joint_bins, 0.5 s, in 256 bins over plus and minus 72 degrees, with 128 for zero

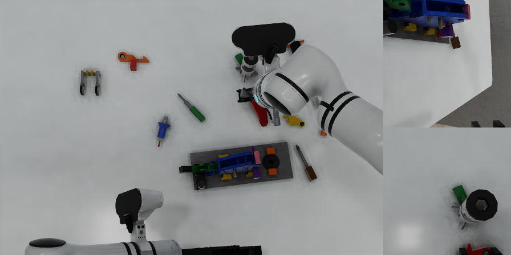R joints 74 115 -148 -27 70 49 42, 451 -85 16, 26 0 -97, 5 -100 1, 33. L joints -33 -84 -4 -94 -19 -16 76, 153 -33 115, 1 -87 -50, 0 -50 87, 21. Camera 168 60 929, 24 -1 -97, -6 -100 0

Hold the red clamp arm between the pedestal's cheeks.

119 107 127 88 122 131 158 0 118 133 125 130 129 129 128 86
